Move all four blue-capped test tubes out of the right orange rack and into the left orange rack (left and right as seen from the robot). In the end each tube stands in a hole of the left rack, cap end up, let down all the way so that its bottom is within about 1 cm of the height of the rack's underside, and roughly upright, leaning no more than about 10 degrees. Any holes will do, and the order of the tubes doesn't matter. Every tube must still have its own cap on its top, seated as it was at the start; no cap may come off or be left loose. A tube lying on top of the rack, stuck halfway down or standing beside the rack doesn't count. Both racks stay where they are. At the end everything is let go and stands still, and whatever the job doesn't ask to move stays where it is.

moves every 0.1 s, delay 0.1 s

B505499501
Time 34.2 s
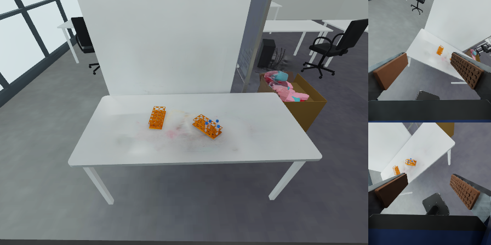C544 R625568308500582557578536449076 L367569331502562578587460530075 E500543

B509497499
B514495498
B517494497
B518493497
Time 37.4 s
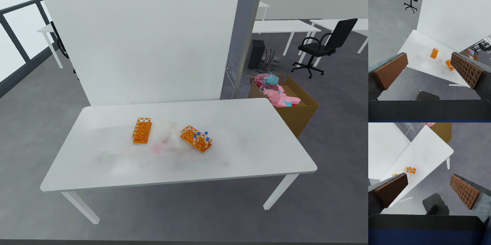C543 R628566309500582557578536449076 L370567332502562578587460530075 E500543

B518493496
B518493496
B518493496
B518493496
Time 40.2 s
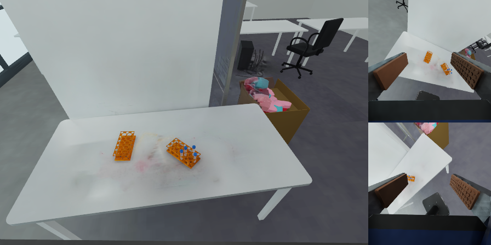C543 R621567311500582557578536449076 L363568333501562578587460530075 E500543

B518494496
B518493496
B518493496
B518493496
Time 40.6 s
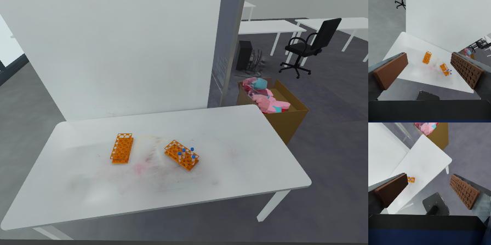C544 R625569309499582557579536450076 L367570328500562578586460531075 E500543

B518493496
B518493496
B518493496
B518493496
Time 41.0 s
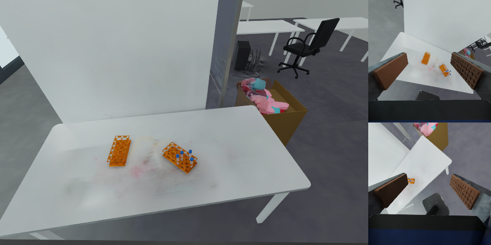C544 R628567311500582557578536449076 L371568333501562578587460530075 E500543

B518493496
B518493496
B518493496
B518493496
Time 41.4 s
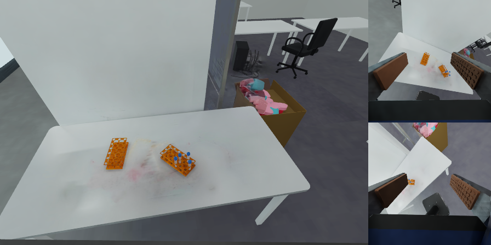C543 R626566311499582557579536450076 L369567332501562578587460530075 E500543

B518493496
B518493496
B518493496
B518493496
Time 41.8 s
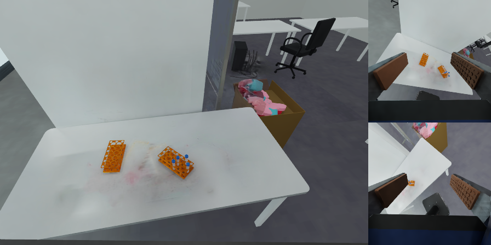C544 R629569311499582557579536450076 L371570331501562578587460531075 E500543

B518493496
B518493496
B518493496
B517493496
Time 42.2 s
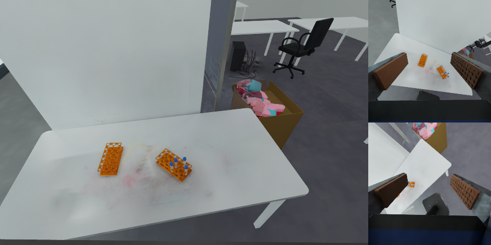C543 R627564310500582557578536449076 L369565333502562578587460530075 E500543

B517494496
B518494496
B518494496
B518493496
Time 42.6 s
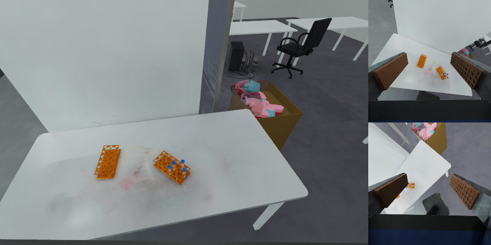C544 R624564310500582557578536449076 L367565335502562578587460529075 E500543

B518493496
B518493496
B518493496
B518493496
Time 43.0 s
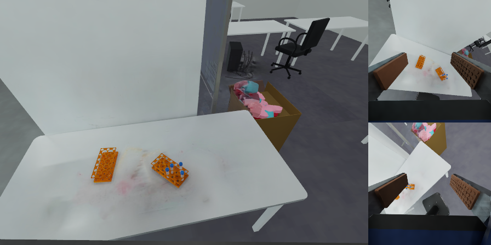C543 R626565307500582557578536449076 L368565330501562578587460530075 E500543

B518493496
B518493496
B518493496
B518493496
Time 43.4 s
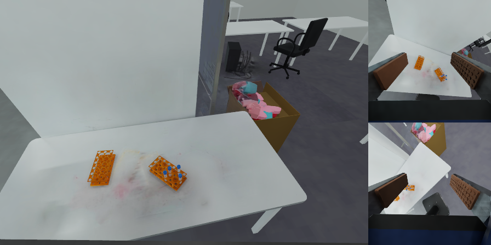C543 R627568309500582557578536449076 L369569332502562578587460530075 E500543

B518493496
B518493496
B518493496
B518493496
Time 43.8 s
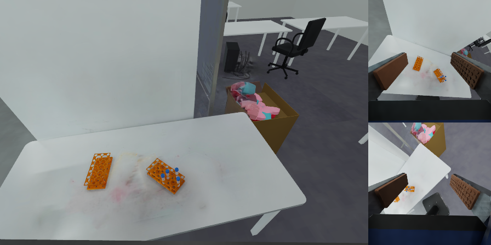C543 R627569313500582557578536449076 L369570335501562578587460530075 E500543

B518494496
B518494496
B518494496
B518493496
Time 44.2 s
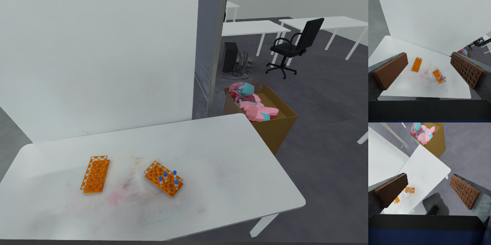C543 R626567312500582557578536449076 L368568335502562578587460530075 E500543

B518493496
B518493496
B518493496
B518493496
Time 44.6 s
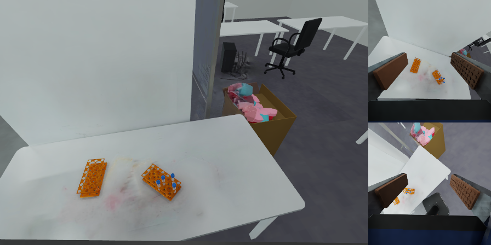C543 R626570308500582557579536450076 L368571330501562578587460530075 E500543

B518493496
B518493496
B518493496
B518493496
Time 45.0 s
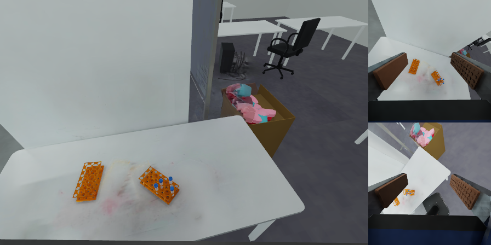C544 R626568309500582557578536449076 L369569331501562578587460530075 E500543

B518493496
B518493496
B518493496
B518493496
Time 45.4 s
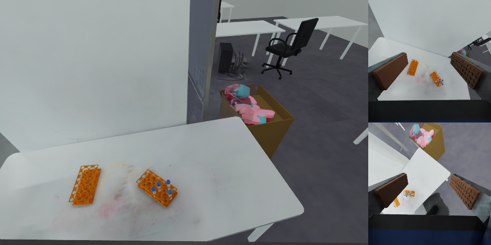C543 R623569309499582557579536450076 L365570330501562578587460530075 E500543

B518494496
B518494496
B518494496
B518493496
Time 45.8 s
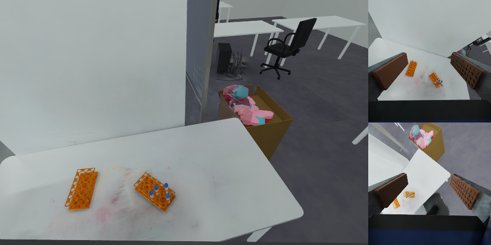C543 R625568307500582557578536449076 L367569331502562578587460529075 E500543

B518493496
B518493496
B518493496
B518493496
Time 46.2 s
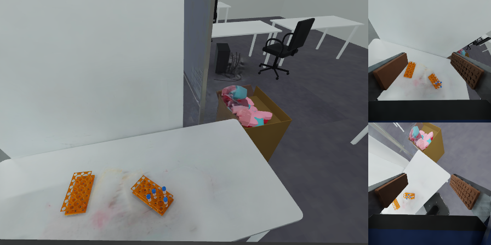C543 R625568307500582557578536448076 L367569332502562578587460529075 E500543

B518493496
B518493496
B518493496
B518493496
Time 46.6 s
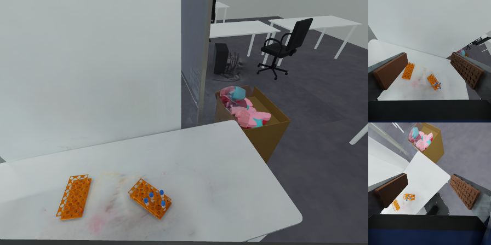C544 R628567309500582557579536450076 L370568330501562578587460530075 E500543

B518493496
B518493496
B518494496
B513495497
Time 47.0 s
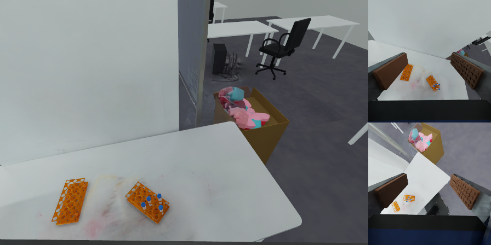C544 R628567308500582557578536449076 L371568330501562578587460530075 E500543

B509497499
hold
hold
hold
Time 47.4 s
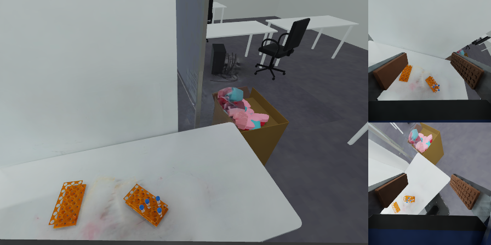C543 R628566308500582557578536449076 L370567330501562578587460530075 E500543

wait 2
L499500500
L495499501500499501500
L489496502499498503500
L483494503498497505500
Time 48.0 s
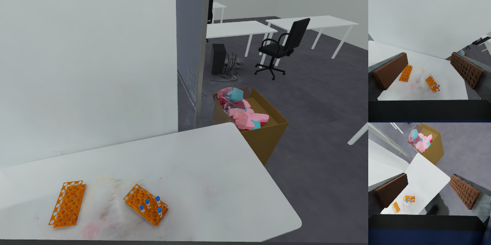C543 R628566308500582557578536449076 L368566330500562578587461531075 E500543

L479492504498497506500
L477489506498497507500
L475486508498496508500
L474484510497496510500
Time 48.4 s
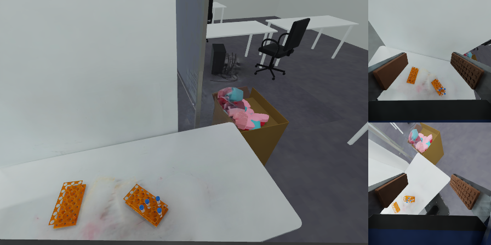C543 R628566308500582557578536449076 L358561333489564576589471537075 E500543

L476482514496497511500
L479481517495497512500
L482480522495498512500
L488480528495500513500
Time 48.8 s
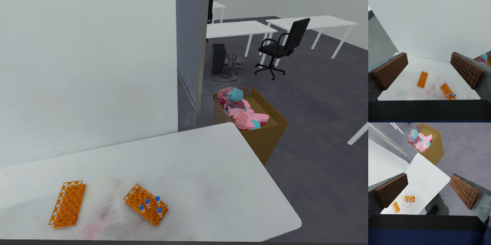C543 R628566308500582557578536449076 L350554339477565573590486541075 E500543

L495484533494501513500
L504490538493503513500
L512497544492504512500
L520507549491505512500
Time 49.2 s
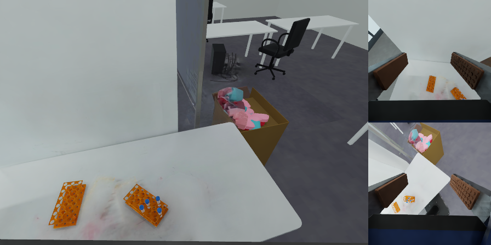C543 R628566308500582557578536449076 L350547357466566567592508539075 E500543

L528520552490507511500
L536534553489509509500
L543549551488509508500
L549564546487509506500
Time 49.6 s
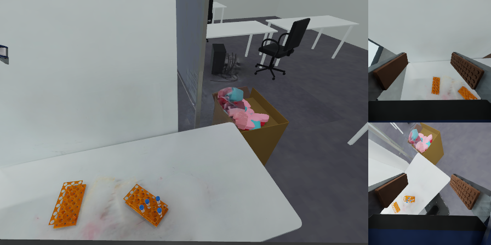C543 R628566308500582557578536449076 L365560379465570562594525525075 E500543

L554579538486510504500
L557591529486510502500
L559602517485510501500
L560610504485510499500
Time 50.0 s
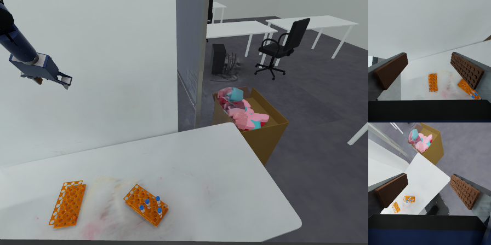C543 R628566308500582557578536449076 L386591392470579553595530509075 E500543

L560614489484509497500
L559615475484508496500
L558612463484506495500
L556607452484505494500
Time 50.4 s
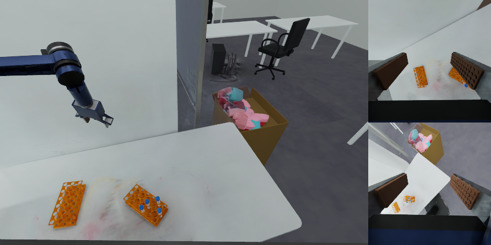C543 R628566308500582557578536449076 L411638386480591537596525491075 E500543

L554600444485505494500
L550589439486504494500
L547578436487502494500
L542566438488501494500
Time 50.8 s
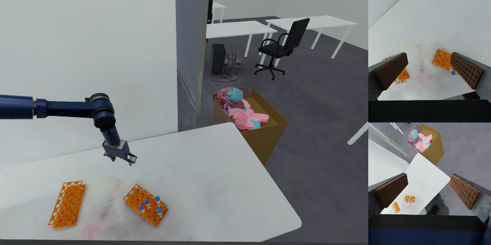C543 R628566308500582557578536449076 L433677363490598518597513481075 E500543

L537555441490501494500
L531543449492501495500
L524532457493501497500
L517522469495500498500
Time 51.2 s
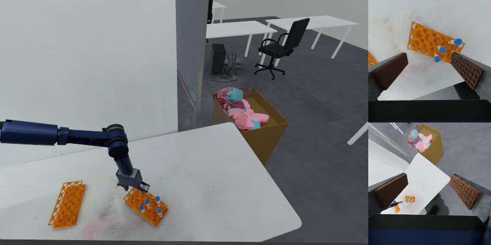C543 R628566308500582557578536449076 L448700338499600503598502479075 E500543

L510513483497500498500
L503505494
hold
hold
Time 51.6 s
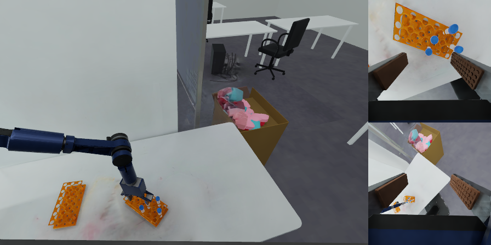C543 R628566308500582557578536449076 L451703334500600500598500479075 E500543

hold
hold
L500504500500501500468
L500508498500501500468
L499511497500500501476
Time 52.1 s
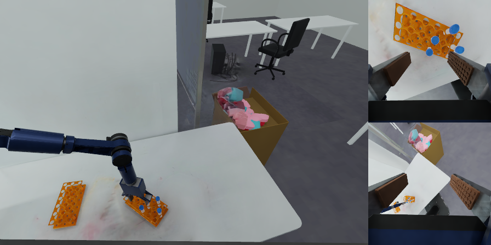C543 R628566308500582557578536449076 L451704334500600500598500479057 E500543

L499512497500500500495
L499512498
L499513499
L500513499
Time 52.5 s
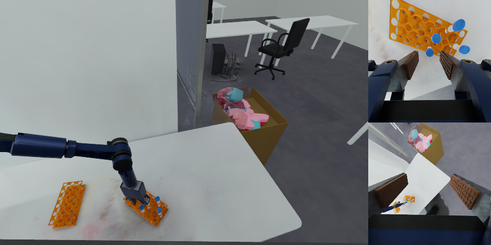C543 R628566308500582557578536449076 L451709333500600500598500479041 E500543

L500513499
L500512499
L500512499
L500511500
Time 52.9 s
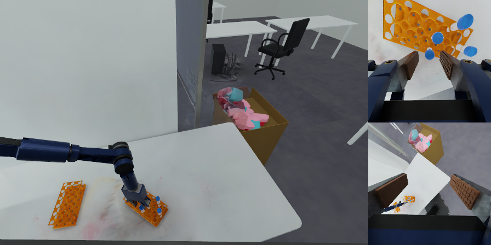C543 R628566308500582557578536449076 L451714333500600500598500479041 E500543

L500510500
L500507499
L500504499
L499501501500500501471
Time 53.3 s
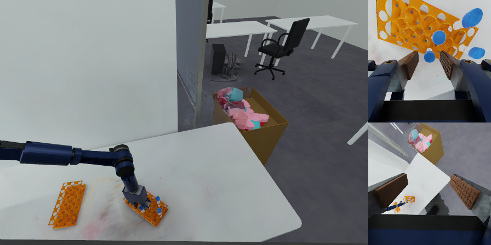C543 R628566308500582557578536449076 L451718333500600500598500479041 E500543

L499499501500499501471
L500499501500499500480
L500500500500500500493
L500497500500500500493
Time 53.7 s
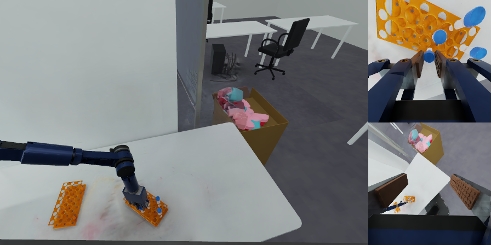C543 R628566308500582557578536449076 L450718333500600500598500479020 E500543

L500493501500500500492
L501490500
L500488500
L500487501
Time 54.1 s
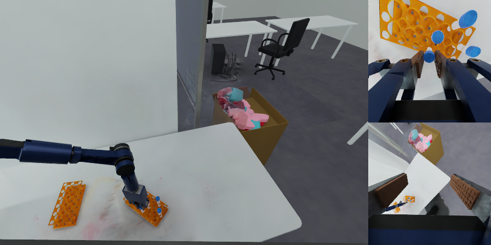C543 R628566308500582557578536449076 L451715332500600500598500479020 E500543

L499487501
L499487501
L500487501
L500487501
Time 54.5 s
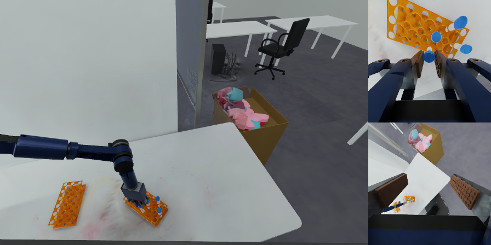C543 R628566308500582557578536449076 L451709332500600500598500479020 E500543

L500487501
L500486501
L500486501
L500487501
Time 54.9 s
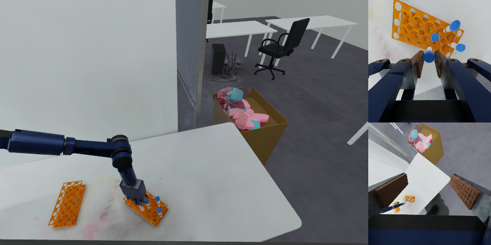C543 R628566308500582557578536449076 L451704332500600500598500479020 E500543

L500487501
L500487501
L500487501
L499487500
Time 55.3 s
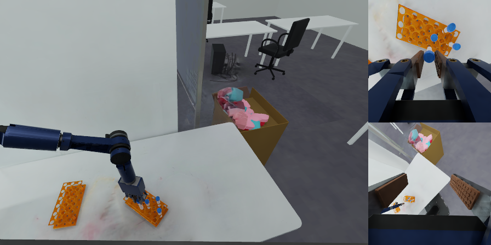C543 R628566308500582557578536449076 L451698333500600500598500479020 E500543

L500488500
L500493501
L500498501
hold
